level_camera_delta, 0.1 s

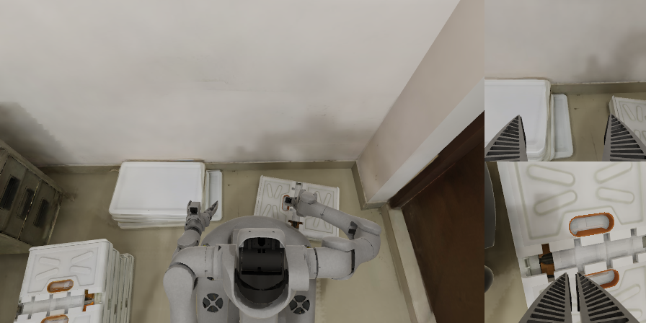R 299 1546 590, 7 98 18, 29 -20 94, 10. L -207 1276 534, 5 61 79, 100 -3 -4, 119. Camera 1725, -1 86 51, 100 2 0

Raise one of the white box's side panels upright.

R500505502499497498490
